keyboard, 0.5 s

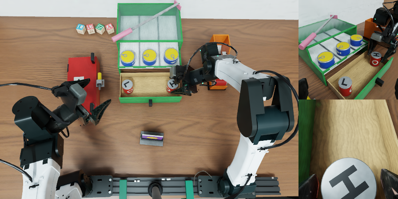R 117 733 313, -75 67 -1, -3 -2 100, 67. L -143 549 208, 68 21 70, 72 0 -70, 94. Camera 785, 2 95 32, 100 -3 0

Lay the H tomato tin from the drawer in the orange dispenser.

R> r1 s1 x40
